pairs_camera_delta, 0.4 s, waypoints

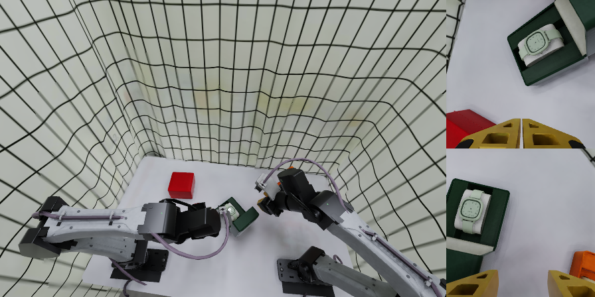R 151 185 653, -44 17 88, 64 -63 44, 32. L -45 230 610, 36 12 93, 21 96 -20, 0. Camera 793, 2 -66 -75

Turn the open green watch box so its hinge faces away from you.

R: position x=-8 y=+3 z=-11 rotation rx=-9.6 ry=+12.2 rz=+17.8 grip=+18 | L: position x=-19 y=-14 z=-4 rotation rx=-5.4 ry=-1.9 rz=-4.0
